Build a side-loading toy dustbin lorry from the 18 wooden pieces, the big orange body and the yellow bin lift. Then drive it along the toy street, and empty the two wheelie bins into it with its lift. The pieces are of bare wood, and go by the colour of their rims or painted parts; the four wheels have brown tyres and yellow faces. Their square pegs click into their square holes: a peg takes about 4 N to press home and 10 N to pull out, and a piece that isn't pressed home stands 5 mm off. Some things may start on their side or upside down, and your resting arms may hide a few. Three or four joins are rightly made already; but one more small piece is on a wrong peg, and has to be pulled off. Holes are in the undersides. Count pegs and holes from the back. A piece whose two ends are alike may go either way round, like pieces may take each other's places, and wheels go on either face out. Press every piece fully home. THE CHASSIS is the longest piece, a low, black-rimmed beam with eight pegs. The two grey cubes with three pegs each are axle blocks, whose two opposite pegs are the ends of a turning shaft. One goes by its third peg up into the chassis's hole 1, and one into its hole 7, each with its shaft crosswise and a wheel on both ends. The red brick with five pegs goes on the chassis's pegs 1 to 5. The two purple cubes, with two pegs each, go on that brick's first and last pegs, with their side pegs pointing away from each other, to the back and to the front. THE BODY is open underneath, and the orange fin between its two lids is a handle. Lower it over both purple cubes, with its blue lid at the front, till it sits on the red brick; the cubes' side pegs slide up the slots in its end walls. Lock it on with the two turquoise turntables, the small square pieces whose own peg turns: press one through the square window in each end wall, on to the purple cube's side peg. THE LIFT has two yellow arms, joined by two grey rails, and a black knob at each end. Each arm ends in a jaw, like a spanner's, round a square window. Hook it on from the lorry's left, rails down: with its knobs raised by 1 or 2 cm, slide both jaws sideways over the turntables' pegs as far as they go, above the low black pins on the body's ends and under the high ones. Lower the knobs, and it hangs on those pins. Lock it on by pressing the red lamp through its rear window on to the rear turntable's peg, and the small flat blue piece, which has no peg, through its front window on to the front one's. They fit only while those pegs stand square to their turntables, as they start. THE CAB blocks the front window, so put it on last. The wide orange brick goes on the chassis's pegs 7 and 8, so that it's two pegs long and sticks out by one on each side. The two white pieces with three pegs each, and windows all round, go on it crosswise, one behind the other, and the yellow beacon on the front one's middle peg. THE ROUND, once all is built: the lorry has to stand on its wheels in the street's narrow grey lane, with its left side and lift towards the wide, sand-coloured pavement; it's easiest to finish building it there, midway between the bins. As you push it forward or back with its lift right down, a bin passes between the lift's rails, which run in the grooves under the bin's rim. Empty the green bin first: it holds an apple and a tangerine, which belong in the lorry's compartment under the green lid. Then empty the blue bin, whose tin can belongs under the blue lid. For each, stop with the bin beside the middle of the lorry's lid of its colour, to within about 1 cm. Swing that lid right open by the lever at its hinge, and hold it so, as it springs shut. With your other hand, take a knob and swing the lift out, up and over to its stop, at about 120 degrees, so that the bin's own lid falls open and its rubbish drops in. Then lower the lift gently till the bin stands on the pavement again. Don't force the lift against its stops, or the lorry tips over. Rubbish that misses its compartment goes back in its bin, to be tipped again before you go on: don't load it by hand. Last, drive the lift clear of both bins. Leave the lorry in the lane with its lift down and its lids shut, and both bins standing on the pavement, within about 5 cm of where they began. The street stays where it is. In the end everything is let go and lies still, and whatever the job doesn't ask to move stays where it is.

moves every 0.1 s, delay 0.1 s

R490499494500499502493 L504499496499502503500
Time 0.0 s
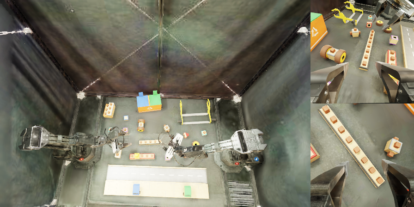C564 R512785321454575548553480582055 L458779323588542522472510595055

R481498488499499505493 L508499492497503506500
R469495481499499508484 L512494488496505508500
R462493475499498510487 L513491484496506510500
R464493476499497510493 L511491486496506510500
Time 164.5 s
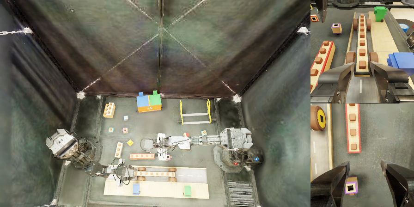C564 R493785305462593500497499600052 L470791272590544497502502600031

R473506491 L499504500
R476505493500500501500 L499504501
R479506494 L499504501
R480506493 L498504501
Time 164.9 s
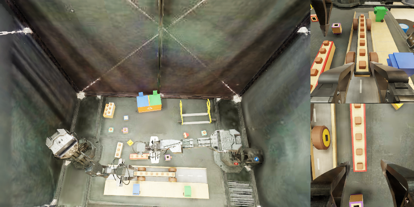C564 R484788302462593500498499600052 L470791272590544497502502600031

R484504494 L498504501
R488500495 L498504501
R492502496 L498505501
R493502498 L498504500
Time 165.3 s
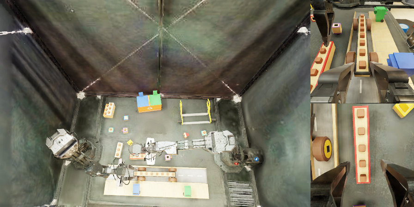C564 R480791301463593500498499600052 L470791272590544497502502600031

R493501498 L499504501
R493501499 L498505500
R494502498501500502500 L498505501
R494503498 L498504500
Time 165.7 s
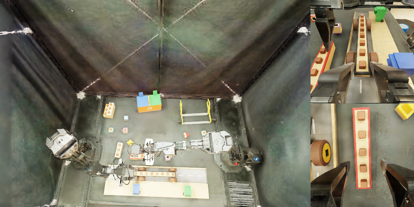C564 R478794301463593500498499600052 L470791272590544497502502600031

R496500497 L498505500
R497496497 L498504501
R497493500 L498504500
R498494499 L498504500
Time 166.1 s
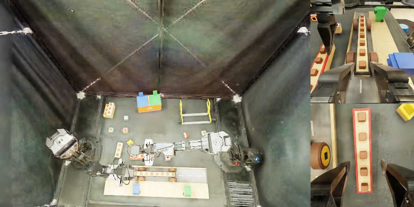C564 R477795300462592501498498600052 L470791272590544497502502600031

R499494498 L498505500
R499495500 L498504501
R499496500 L498504501
R498495500 L498504500
R499495499 L498504500
R499496500 L499504501
R499495500 L498504501
R500496499 L498504501
R499495500 L498504501
R499496500 L498504500
R499497500 L498504501
R499495500 L498505501
R499496499 L498505501
R499495501 L498504500
R499496501 L498505501
R499496500 L497505501
R500496500 L498504500
R499497500 L498505501
R500496500 L498504500
R499496500 L499504501
R499496500 L498504501
R499496499 L498505501
R497503500499500501500 L498505501
R496512499498500501500 L498505501
R495515500 L498505501
R495514501 L498505501
R495514501 L498505501
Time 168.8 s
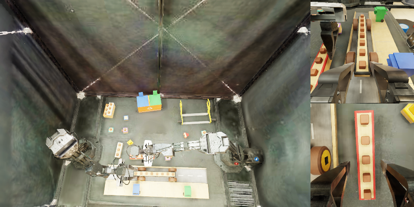C564 R476800299461592499498500600052 L470791272590544497502502600031

R494512501 L498504501
R495506500 L498504501
R497501502 L498504501
R500500503500500500460 L498505501
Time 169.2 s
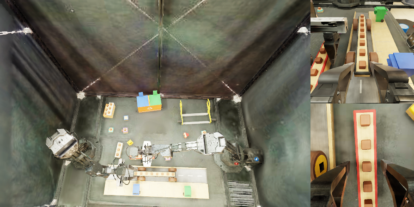C564 R474803299461592499498500600052 L470791272590544497502502600031

R499498502500500501460 L498504501
R500499502500500500462 L498503501
R499498502500500500470 L498505501
R499498501500500500470 L498504500
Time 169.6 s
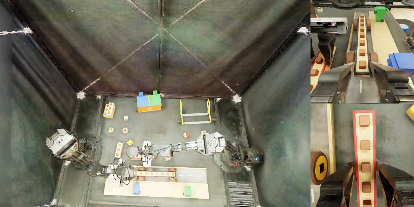C564 R474803299461592499498500600031 L470791272590544497502502600031

R500499501500500500470 L498504500
R499484501 L498504501
R500471501501499501490 L498505501
R498455502 L498504500
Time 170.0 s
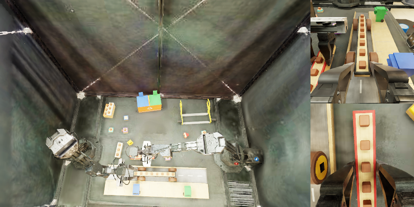C564 R475802299464593499498500600031 L470791272590544497502502600031

R498442502 L497505501
R511438491499501503490 L498505501
R525445481497501501490 L498504501
R533461472497501500490 L498504500
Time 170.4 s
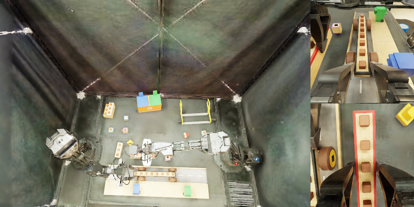C564 R477786297463593499500501600031 L470791272590544497502502600031

R536475469497500499490 L498504500
R536484470497500499490 L498504500
R526488482 L498505502
R525488482497501500490 L498504501
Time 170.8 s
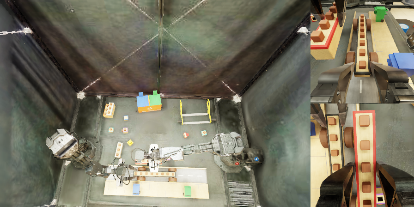C564 R488780287464593496500505600031 L470791272590544497502502600031

R529489480497501499490 L498505501
R533488477497501499490 L498505500
R526491481 L498504500
R523493482498500499490 L498504501
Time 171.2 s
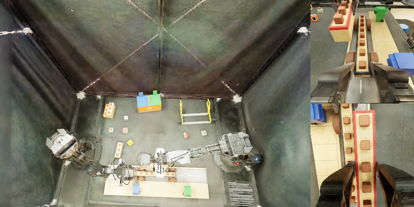C564 R496778279466594493502508600031 L470791272590544497502502600031

R522496486 L498504500
R522497487498501499490 L498505501
R519497487 L498504500
R514498493 L498504501
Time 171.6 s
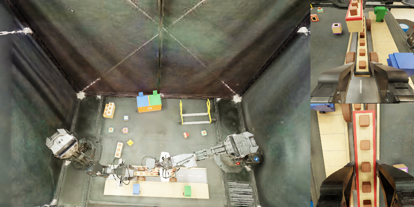C564 R503777274467594492503510599031 L470791272590544497502502600031

R509502496 L498504500
R507505499 L498504501
R505506500 L498504500
R505508499 L498505501
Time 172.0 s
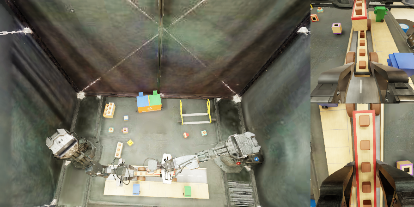C564 R504779273467594491503510599031 L470791272590544497502502600031

R505508500500500499490 L499503500
R506508499 L498504501
R506510501 L498505501
R505509500 L498504500
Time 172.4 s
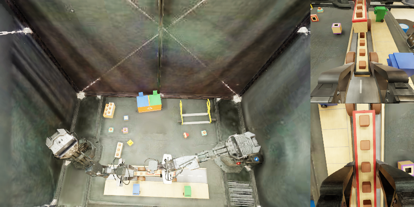C564 R505780273466594491503511599031 L470791272590544497502502600031

R504506500 L498504500
R503505500 L498505501
R504506500 L498504501
R504506500 L498504500
R505506501 L498505501
R504505500 L498505500
R504506501 L498504500
R504505501 L498504500
R505507501 L498505501
R505506500 L498504500
R505507500 L498504501
R504505500 L498504500
R504505501 L498504500
R504506501 L498505500
R504506501 L498505501
R505506501 L498505501
R504506500 L498505501
R504505500 L498504501
R505506501 L498505501
R504505500 L498504501
R504506501 L498504501
R504506500 L498505501
R504505501 L498505500
R504505500 L498503501
R505509503 L498504501
R506514504500499498490 L498504500
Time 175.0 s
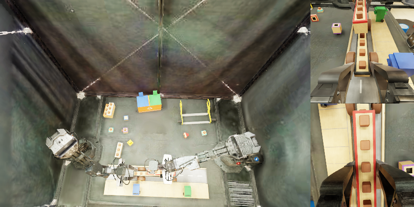C564 R505781273466594491503511599031 L470791272590544497502502600031

R505515505 L498504500
R505514503 L499504501
R505514505501500497490 L498505501
R506515505501500496490 L497505501
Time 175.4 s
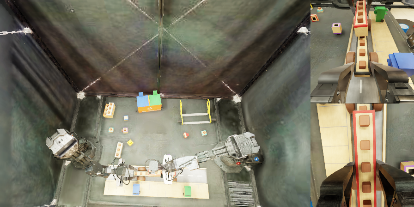C564 R505784273467594490503511599031 L470791272590544497502502600031

R508511503501499497490 L497506501
R511509501501499497490 L494507501502501502490
R515510498501499497490 L494508503503501502490
R519510496500499496490 L494509506503500502490
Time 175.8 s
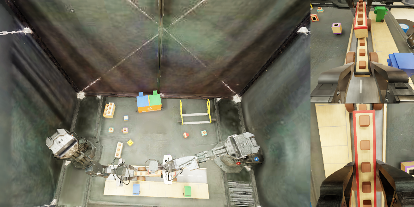C564 R506784273467594490502511599031 L470791273590544497502503600031

R517510496500498497490 L494509505503500502490
R515511497501498499490 L494509505503500502490
R513509495500499500490 L495508506503500502490
R511508491500498501490 L495508507503500502490
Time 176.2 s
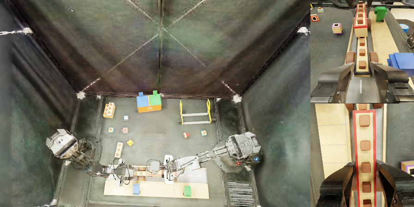C564 R507785273464593490502511599031 L470791273590544497502502600031

R509508490 L496507507503499501490
R505506489500499499490 L497506507
R508509490 L496507507
R510511491500498497490 L496508507
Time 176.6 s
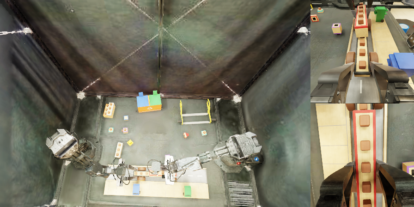C564 R507786272463592491502511599031 L470791273590544497502502600031

R507509494504498498490 L496505503501500501490
R506508499508499498490 L496505500501501501490
R512518501511499495490 L498503499
R517528504511499491490 L497503498502502500490
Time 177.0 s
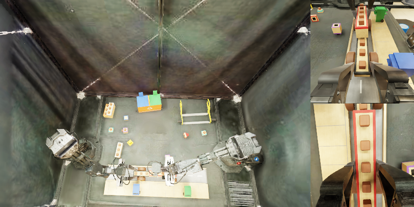C564 R507786272462592497502505600031 L470791273590544497502502600031

R516526505508499491490 L497503499
R521531507504500491490 L497504499
R523536509501501490490 L497504499
R525537509500501490490 L497504499
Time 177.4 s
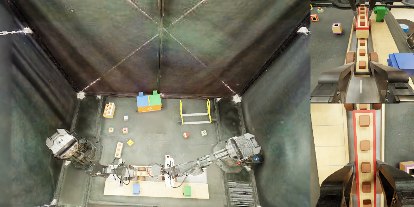C564 R507787272462592499502502600031 L470791273590544497502502600031

R526538508505501488490 L498503498
R527539504511501487490 L498503499
R529538506510501484490 L497504498
R531538508507502481490 L497504497
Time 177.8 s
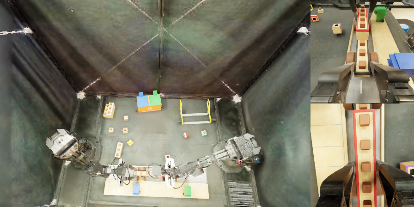C564 R507788272462592503503498600031 L470791273590544498502501600031

R533540508505502479490 L496504498
R531539509503501482490 L496504498
R528536510502500487490 L497504498
R527535509501500490490 L497504498
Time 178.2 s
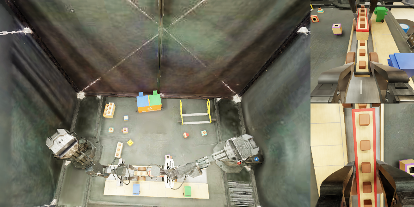C564 R507788272465594503503498600031 L470791273590544498502502600031

R526534509501500490490 L497503498
R526534509502501489490 L496503498
R526534508503501488490 L497503497
R527534509503501488490 L496504498
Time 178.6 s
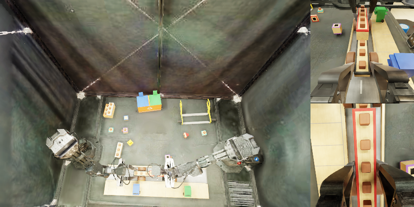C564 R507789272464593501502500600031 L470791273590544498502502600031

R527535509503501488490 L496503498
R527534509503501488490 L496504498
R526533510503501488490 L497504498
R526533510503501488490 L497503498
R518521507502500492490 L497503498
R509509505501500496490 L497504498
R501497502500500500490 L497503498
R501497502 L497503498
R502500503501500499517 L497503498
R502500503500500499517 L496505499
R502500502500500500514 L497503497
R502501502 L496504499
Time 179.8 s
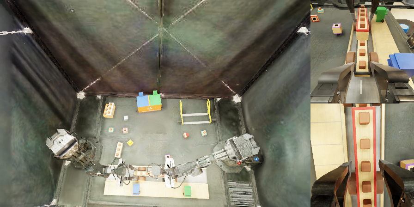C564 R507789272465594501503500600046 L470791273590544498502502600031

R501500503 L497504498
R501499502 L497504498
R502501503 L496504498
R502500504 L497503498
R502500503 L496503498
R501499503 L497504498
R501500504 L497504498
R500488504 L497503498
R498477503 L496504498
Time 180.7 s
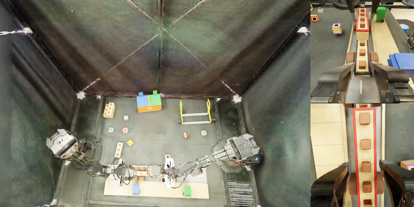C564 R508788272465594501503500600046 L470791273590544498502502600031

R495464503 L497503498
R493456503 L497503498
R495461504 L496504498
R488474514500499503500 L496504498
